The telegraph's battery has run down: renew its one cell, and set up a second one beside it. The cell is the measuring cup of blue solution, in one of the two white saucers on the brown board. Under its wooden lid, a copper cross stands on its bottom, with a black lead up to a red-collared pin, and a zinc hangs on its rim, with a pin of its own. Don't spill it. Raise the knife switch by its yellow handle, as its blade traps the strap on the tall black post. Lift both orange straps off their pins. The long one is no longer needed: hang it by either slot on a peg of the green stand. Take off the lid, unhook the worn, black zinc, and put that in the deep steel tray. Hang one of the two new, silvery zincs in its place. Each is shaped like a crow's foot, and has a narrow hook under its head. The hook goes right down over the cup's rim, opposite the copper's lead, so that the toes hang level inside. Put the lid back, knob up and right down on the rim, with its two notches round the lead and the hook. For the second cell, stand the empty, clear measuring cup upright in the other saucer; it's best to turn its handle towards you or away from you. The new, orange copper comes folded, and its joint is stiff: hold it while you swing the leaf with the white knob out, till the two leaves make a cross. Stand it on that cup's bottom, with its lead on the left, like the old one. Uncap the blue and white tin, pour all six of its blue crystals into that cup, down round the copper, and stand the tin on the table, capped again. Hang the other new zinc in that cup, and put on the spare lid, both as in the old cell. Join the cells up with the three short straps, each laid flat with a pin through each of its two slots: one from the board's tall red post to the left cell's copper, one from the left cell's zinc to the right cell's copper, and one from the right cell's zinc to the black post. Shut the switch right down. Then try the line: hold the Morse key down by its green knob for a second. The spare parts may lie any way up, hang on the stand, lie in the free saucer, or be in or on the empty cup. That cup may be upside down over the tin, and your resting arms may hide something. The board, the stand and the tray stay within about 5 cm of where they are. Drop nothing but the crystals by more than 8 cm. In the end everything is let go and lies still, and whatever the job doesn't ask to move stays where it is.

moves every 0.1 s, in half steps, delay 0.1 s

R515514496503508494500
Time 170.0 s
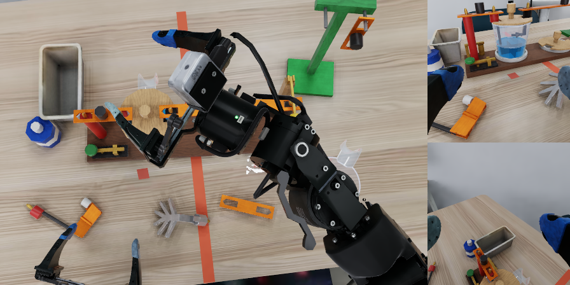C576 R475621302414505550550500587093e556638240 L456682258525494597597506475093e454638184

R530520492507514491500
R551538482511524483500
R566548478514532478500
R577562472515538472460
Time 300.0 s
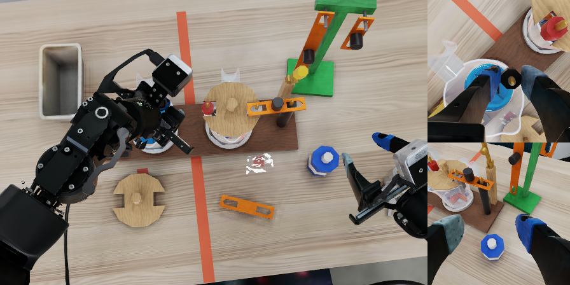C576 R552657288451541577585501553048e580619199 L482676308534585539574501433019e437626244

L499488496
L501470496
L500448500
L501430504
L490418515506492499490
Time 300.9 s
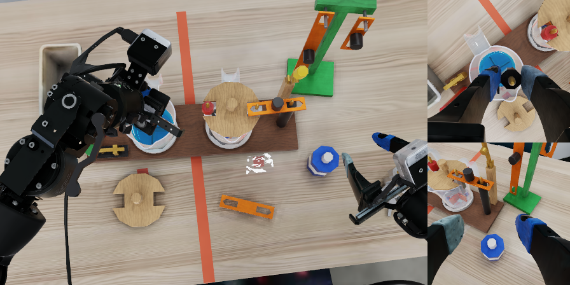C576 R552657288451541577585501553048e580619199 L472655309524588542588498453019e432620245

L413386539508442499490
L411420537506442499490
L409452538506442501490
L412518531502442500490
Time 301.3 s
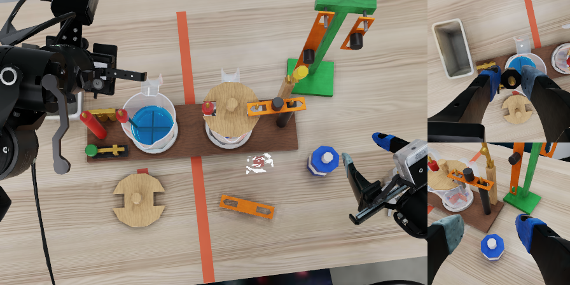C576 R552657288451541577585501553048e580619199 L456641315504586550600499494019e429616246

L417566527502444500490
L424602522500446500490
L430616517496450497490
L441608515497456495490
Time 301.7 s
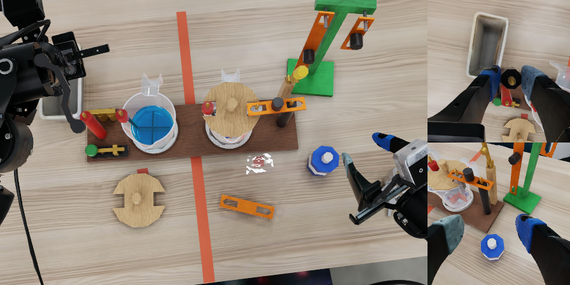C576 R552657288451541577585501553048e580619199 L439657320483585550595500532019e432619246

L447594514499458496490
L468566511499470496490
L482544509498480498490
L496516510500492498490e526506512
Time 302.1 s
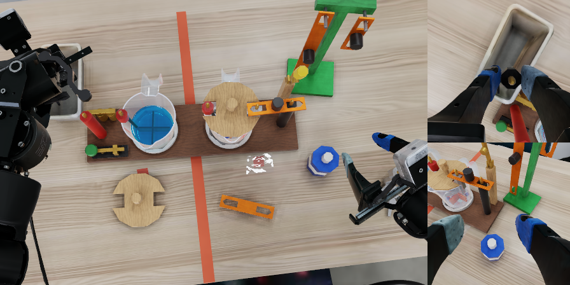C576 R552657288451541577585501553048e580619199 L430673321473586543585500553019e439623248

L505498509e515504506
L509492509
L505492507
L501492504
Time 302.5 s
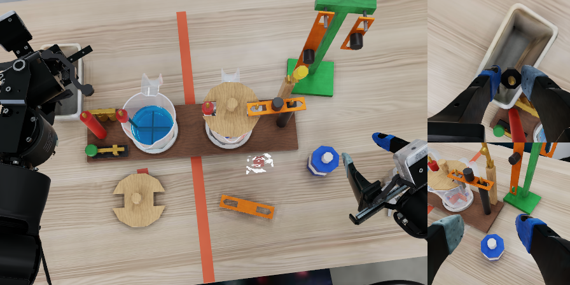C576 R552657288451541577585501553048e580619199 L430674322473586543584500554019e441624249

L501492504
L501494504
L501496504
L500496502
L500496502
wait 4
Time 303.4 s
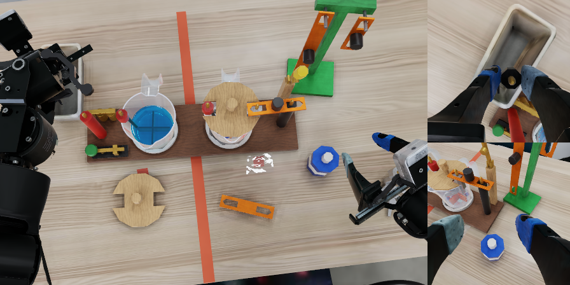C576 R552657288451541577585501553048e580619199 L431673322474586543585499553019e442624249

hold
L500520502502500502490
L497540504503502505490
L501558496
L505564493
L505550493
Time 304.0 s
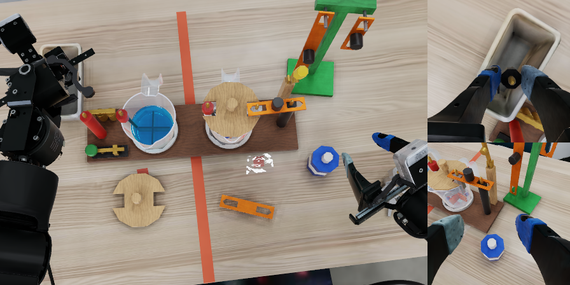C576 R552657288451541577585501553048e580619199 L429679324472584547585500552019e444624250

L507534493
L504510503500500500516
L504504501500500500516
L502502500500500500512
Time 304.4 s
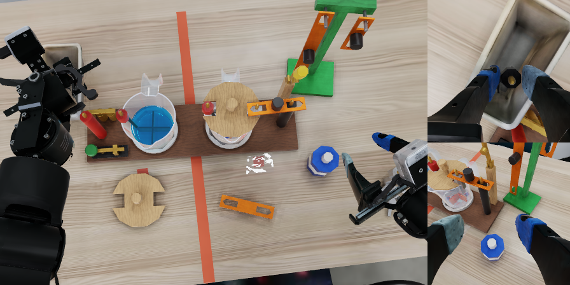C576 R552657288451541577585501553048e580619199 L430685323472585545585501552032e448624252

L502504498
L502504498
L502504498
hold
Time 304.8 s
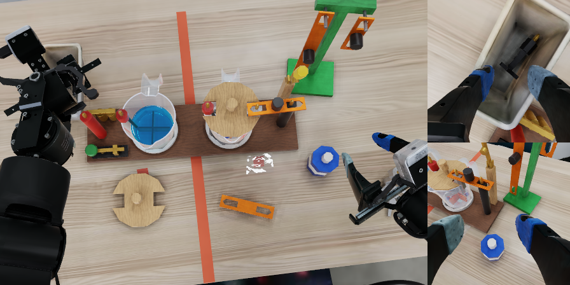C576 R552657288451541577585501553048e580619200 L430685323472585545585501552033e448624252

hold
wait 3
R508506499499486492500 L505484491
R514512500499474482500 L511466481
R524516502500464474500 L510454475
